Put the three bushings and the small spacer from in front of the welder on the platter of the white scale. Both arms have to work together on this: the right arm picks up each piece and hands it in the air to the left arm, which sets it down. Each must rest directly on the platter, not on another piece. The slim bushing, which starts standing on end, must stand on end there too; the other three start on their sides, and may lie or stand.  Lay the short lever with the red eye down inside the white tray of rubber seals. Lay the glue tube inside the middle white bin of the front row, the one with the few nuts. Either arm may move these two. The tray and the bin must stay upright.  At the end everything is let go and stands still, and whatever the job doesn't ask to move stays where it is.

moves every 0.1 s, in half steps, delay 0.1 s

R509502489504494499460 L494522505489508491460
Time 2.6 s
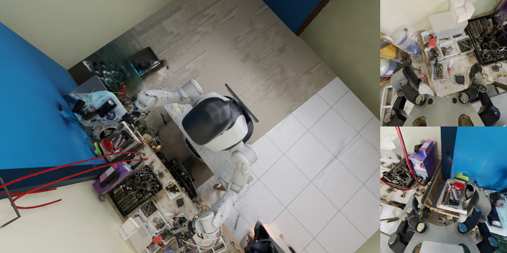C580 R392815302442529424420496559121e492839367 L479809143427559466461505592120e576818205

R521502478511488498460 L488544508478518482460
R525500471514484498460 L488552511475522479460
R525498471511486498460 L491546508477522478460e529478481
R524502473511486498460 L491540508477522478460e527474476
R524502473513486499464 L493536507475524479460
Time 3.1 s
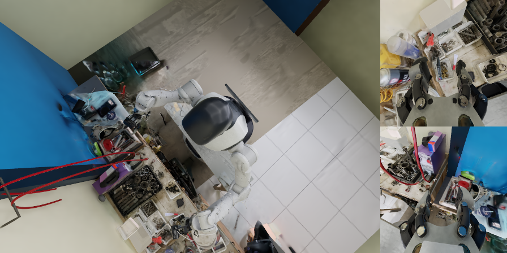C580 R397816296451537421414493550054e487838369 L476817145431564466479528594054e580816203

R524502473513488499480 L493530507477524481475
R525502471511488498492e466480534 L496528504478524479489
R525504471511488498500e463474542 L496526504477524481500
R525510474516488499500 L494524503477524481500
R527510476514488498500 L494524505478526479500
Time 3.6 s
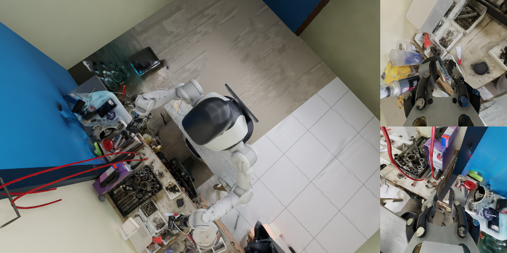C580 R403817290460547421409490540027e479834375 L474824147435568466506549587022e582811199

R525506474513488499500 L494520503480526481500
R525506474513490499500e462470532 L494520503480526481500
R525508474511490498500e457462539 L496520501480526481500e507464475
R525512477513490499500 L496520504480526481500e508456471
R524512476511492500500 L500520500478528479500
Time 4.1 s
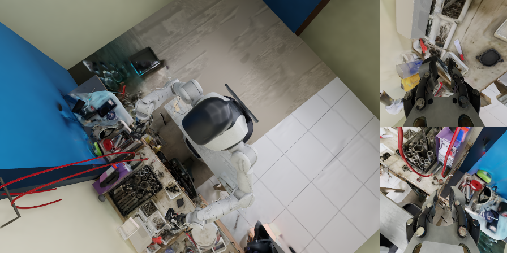C580 R409819284469556424405487530027e470828380 L471829148440573468535560571022e582806195

R524512476511492500500e465470515 L497518503480528481500
R524512476511492500500e459464521 L497516500481528482500
R524516478513494499500 L496516501481528482500e498454474
R525516477510496499500 L496518501482528481500e498448472
R524516478510496499500e469474504 L500516497481530479500
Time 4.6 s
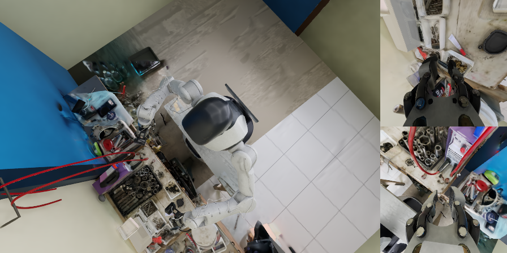C580 R415822278473564428404486523027e463822381 L470834150444577470562563547022e582797190

R525516477510496499500e464468508 L499514501484530482500
R522518483511496500500 L499514499484528482500
R523518481508498500500 L499514499482530481500
R522518480508498500500 L499512499482530481500
R525520480507498499500e472478493 L500512497484530482500
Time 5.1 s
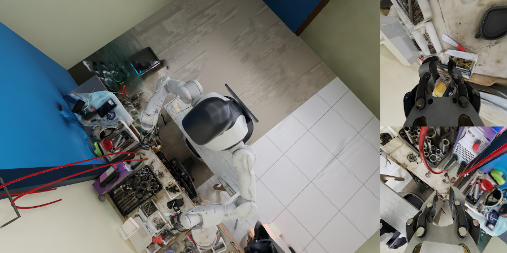C580 R421827273475570433403484519027e457819380 L468838152449582473581556518022e579785185

R522520480507500499500e470472497 L499512499484532482500
R519524485510502499500 L499512499484532482500
R521524484510502499500 L496510501487530482500
R522524480507502499500e482492481 L496510501488532484500e472450493
R522522480506504497500e479486484 L494508500486532485500e472446493
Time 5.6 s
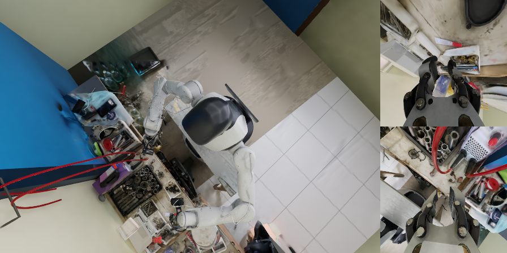C580 R427833268476575439403484520027e453817376 L467842153455586476589543486022e574776183

R518522484507504499500 L499508496485532484500
R519524482510504499500 L497508500488534484500
R521526481509506498500 L497508500488534484500
R521524478507508496500e479488471 L496508498488532484500
R519524480507510496500e472480469 L496508501488532484500
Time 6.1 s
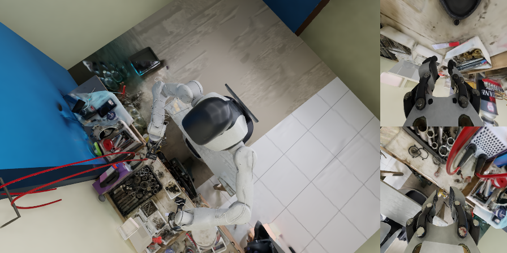C580 R432839264474580446404485524027e450817369 L467846155460589479585527454022e567767182

R512522481510510499500 L497506500491534484500
R514524479510512496500 L497506500491534484500
R514524479509514495500 L497506497489534485500
R511522479509516495500e478480461 L497506500492534486500
R508518482506518495500e470470465 L499506499492534486500
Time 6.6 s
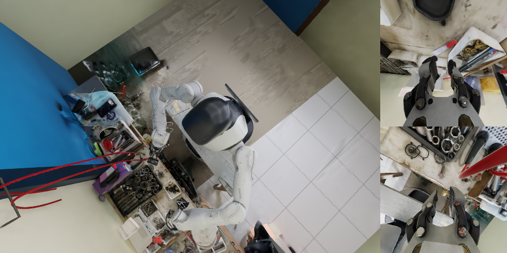C580 R436845259471585456407487535027e446816359 L466848157467593483569511428022e560763184

R498512486506516497500 L496504498492534486500
R498512489506516495500 L497506500494534484500
R498512489506516495500e472462469 L497504500493536487500
R495510488506516495500e474462469 L497504500493536487500e465478513
R493508487506518495500 L499506499495534486500e463476515
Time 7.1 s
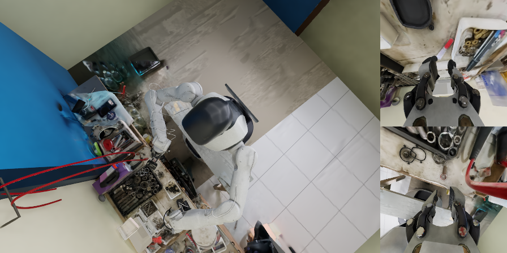C580 R436849256470589465413490548027e440808351 L466851158474596488542500409022e553760186

R495508488505518493500 L497502494495536486500
R498510489505516493500 L499504496495536486500
R496510490505516493500 L499506499496534487500
R496510490505516493500 L499508501496534487500
R496506493502510496500 L500504497498520491500e472484514
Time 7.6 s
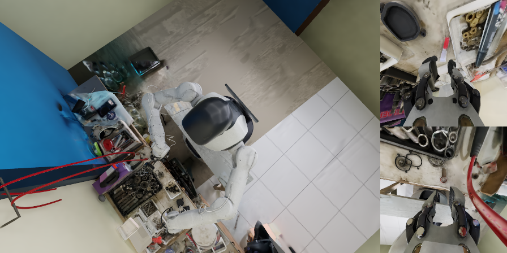C580 R436852254471592473421493561027e437803345 L467852159483598492510493401022e545758189

R497506494501506499500 L499506499499512496500e474484516
R497510494501506499500e495488491 L500506492496514496500
R497512494502506496500e498494491 L499512496499514496500
R495512494 L499514499499514496500
R496510496501504499500 L499510499499510496500
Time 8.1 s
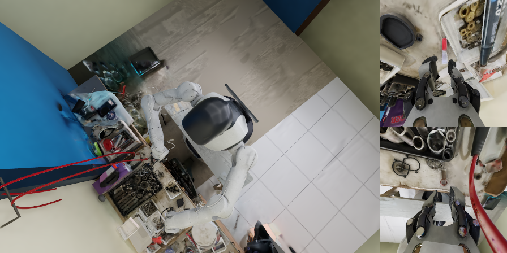C580 R435854252472593476425494566027e437801342 L467854159486599493495492400022e540757192

R500506497 L499504499e483494511
Le487492509
L503498494
hold
hold
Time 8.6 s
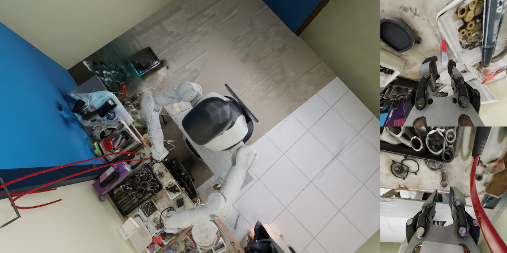C580 R435855252472593477426494567027e437802341 L467856159487599493492492401022e537757193

hold
hold
R494508497 L495510494500496500500
R492516494 L489518491500492500500
R492518494499498499500 L491522490501492499500
R496512496 L495514494
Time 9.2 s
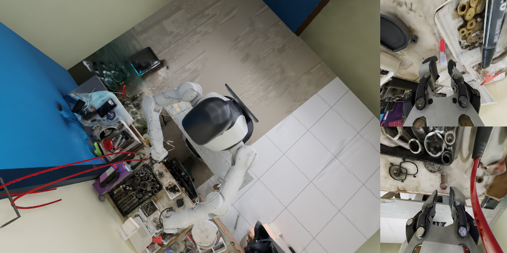C580 R433857251472593477426494567027e438803340 L465857158488599493495492400022e536759194

R497510497e494488500 L497512497
R497510497e493484498 L497512500
R492510500 L497516500
R492512500 L497516500
R496514498 L497516500e488506508
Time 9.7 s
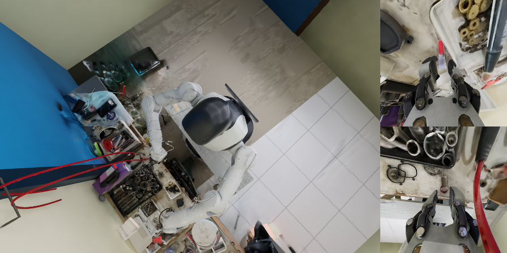C580 R432859250473593476426495567027e437802340 L465861157488599493497492400022e533763195

R499512499 L497512500e488504508
R501506499 L503506497
Re496492498
Re496490498
hold
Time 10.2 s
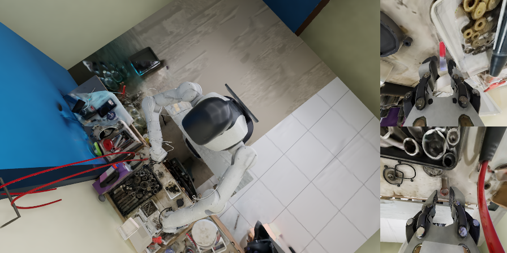C580 R432861250473593476425496567027e438803340 L464863157488599493496493400022e532764196

hold
hold
R500500500500500500480 L500500497500498500479
R500500500500500500480 L501500499500498500479
R500500500500500500489 L500500500499500499490
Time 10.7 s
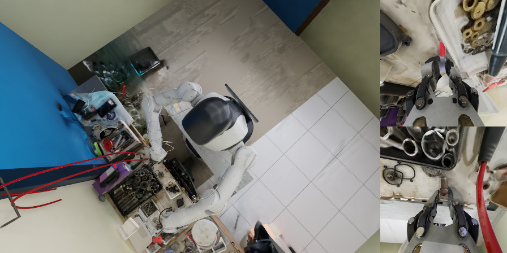C580 R432861250473593477426495567019e437802340 L464863157488599493497493400011e532764196

R500500500500500500489 L501502501500500500491
R500500500500500500489 L500500500500500500491
hold
hold
hold
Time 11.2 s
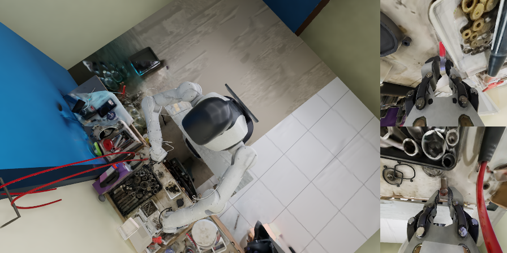C580 R432861250473593477425495566019e437802340 L464862156488599493497492400005e532764196

hold
hold
L490476501504496496500
L479450500506492492500
L476458498501494499500
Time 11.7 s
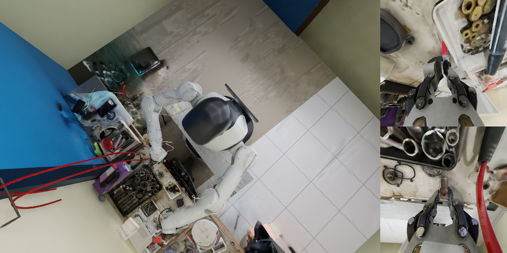C580 R432861250473593477425495566019e437802340 L464860157491600495499495400000e531764197

L489486497
hold
hold
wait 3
L499498499500500500522
L499498499500500500522
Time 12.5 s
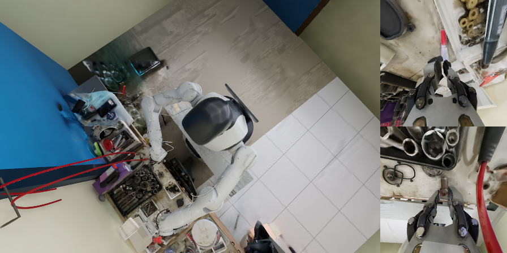C580 R432861250473593477425495566019e437802340 L462856157491599495501495400003e528765199

L499500501500500500517
L500502503
hold
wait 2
L500512497500502500500
L499520496500502503500
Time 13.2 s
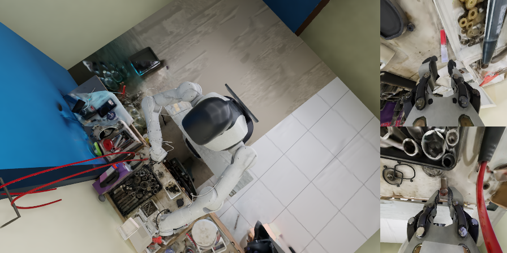C580 R432861250473593477425495566019e437802340 L462856156491599495500495400022e528765199

L500524494
L503514494
L502512496
L500512497500502500500
L503516497
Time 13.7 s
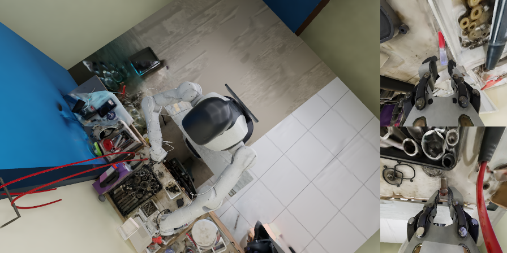C580 R432861250473593477425495566019e437802340 L461860155490599495500495400022e528769200

L503516497
L503514497
L501508499
L503506500
hold
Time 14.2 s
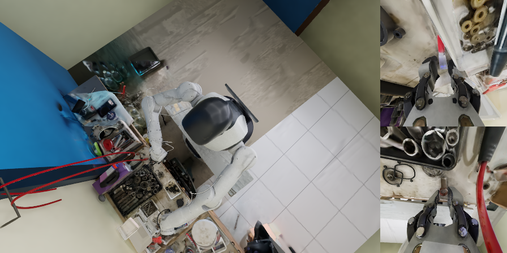C580 R432861250473593477425495566019e437802340 L462863155490599495500495400022e527772201

hold
hold
hold
L501504501
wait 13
L501504501500500500478
L501504501500500500478
L503502500500500500485
L503502500499500499485
